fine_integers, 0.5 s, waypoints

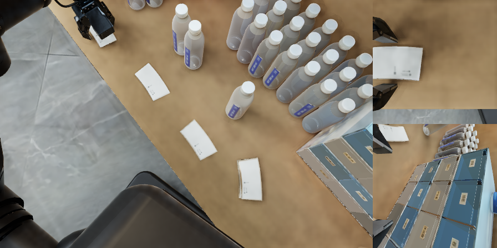R 261 -333 205, 79 21 -58, 27 -96 2, 107. L 410 564 12, 0 0 -100, -94 34 0, 73. Camera 158 32 806, 19 14 -97, 58 -81 0
26123,-33300,20472,-26685,-3757,-13886,10660,40978,56356,1174,18112,-25663,-44,7349

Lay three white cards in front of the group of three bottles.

26122,-33300,20471,-26685,-3757,-13886,10660,40582,56524,9049,18127,-25664,-12,7386
